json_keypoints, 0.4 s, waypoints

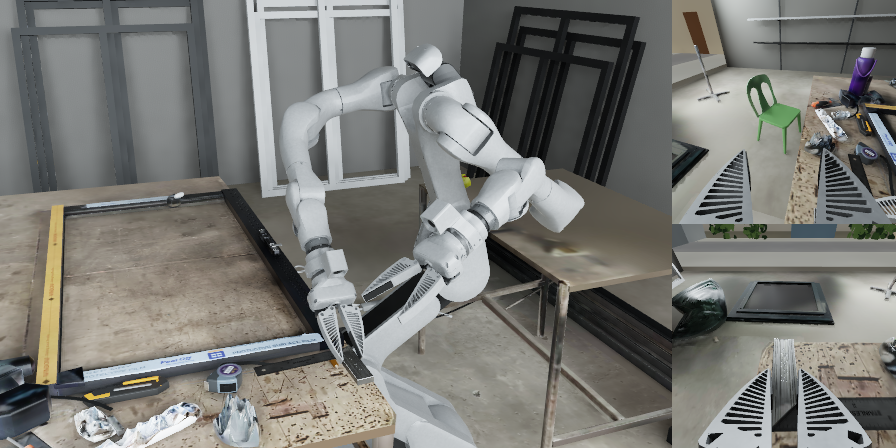R 137 447 83, -13 78 -62, 99 17 0, 34. L 100 584 258, 81 36 -47, 41 -91 0, 94. Base. Camera 397 1691 832, -17 -92 -34, -98 18 0
{"right": {"points": [152.6, 354.4, 157.7, 110.4, 442.9, 83.3, 163.9, 452.0, 83.6]}, "left": {"points": [3.0, 540.8, 314.9, 122.7, 531.9, 258.1, 76.7, 635.8, 258.4]}, "base": [0.0, 0.0, 0.000]}

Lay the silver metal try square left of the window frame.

{"right": {"points": [153.3, 353.3, 127.3, 128.3, 444.7, 53.1, 148.0, 448.1, 53.2]}, "left": {"points": [2.4, 542.9, 314.8, 122.4, 532.0, 258.8, 77.6, 637.0, 258.7]}, "base": [0.0, -0.1, -0.001]}
